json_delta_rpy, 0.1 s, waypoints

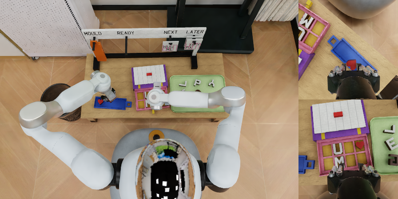R 417 0 298, 23 -2 -97, -4 -100 1, 45. L 431 286 295, 0 0 -100, -64 77 0, 33. Camera 32 32 1584, 29 1 -96, 0 -100 -1

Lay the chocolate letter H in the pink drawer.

{"right": {"position": {"x": -9.9, "y": -60.0, "z": 0.0}, "rotation": {"roll": -0.2, "pitch": -1.4, "yaw": -5.5}, "grip": 0.51}, "left": {"position": {"x": 0.1, "y": -60.0, "z": 0.0}, "rotation": {"roll": -0.5, "pitch": -0.1, "yaw": -3.2}, "grip": 0.22}}
